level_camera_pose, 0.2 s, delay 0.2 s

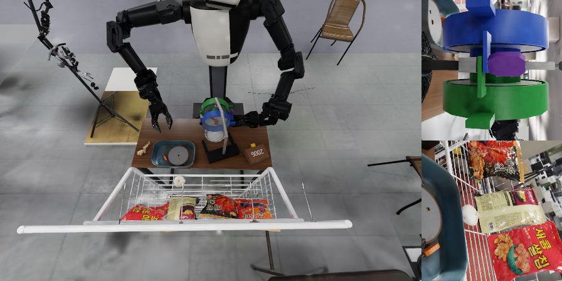R -264 805 479, 32 31 -90, -93 30 -22, 56. L 99 782 519, -100 5 -7, -7 0 100, 11. Camera 953, 0 89 46, 100 0 0
R434701370532531410407530478056 L525695380400505493493500600011

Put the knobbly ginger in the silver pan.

R421705363490545411408530525060 L525695380400505493493500600000
